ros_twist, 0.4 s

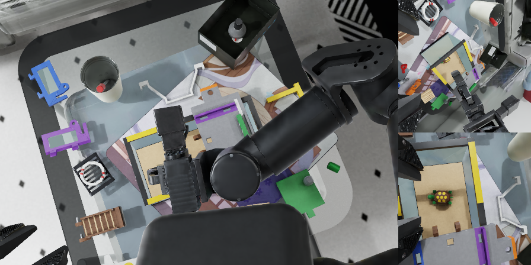R 282 5 142, 25 -4 -97, -15 -99 0, 54. L 225 257 265, 34 -78 -52, -63 -60 49, 82. Camera 130 16 1174, 20 -7 -98, -33 -94 0

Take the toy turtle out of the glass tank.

right_twist: {linear: {x: 0.021, y: 0.001, z: -0.098}, angular: {x: 0.00, y: 0.00, z: 0.00}}
right_gripper: {position: 0.054}
left_twist: {linear: {x: 0.000, y: 0.000, z: 0.000}, angular: {x: 0.00, y: 0.00, z: 0.00}}
left_gripper: {position: 0.082}
